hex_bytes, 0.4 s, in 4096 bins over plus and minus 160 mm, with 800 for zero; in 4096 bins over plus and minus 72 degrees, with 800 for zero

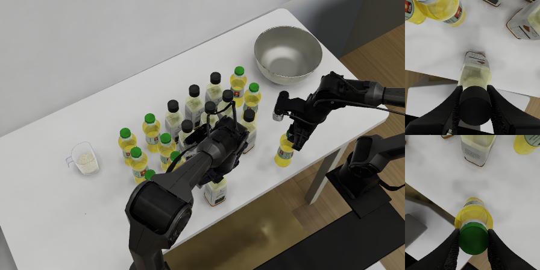R 243 990 602, -21 97 9, 37 0 93, 27. L 42 1000 488, -8 99 6, 71 1 70, 29. Camera 1150, 0 86 52, 100 0 0

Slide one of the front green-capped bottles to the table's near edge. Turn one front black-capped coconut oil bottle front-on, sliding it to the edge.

7AE7C47E880280C7E3FFF71E7BE7E780680580DFFF
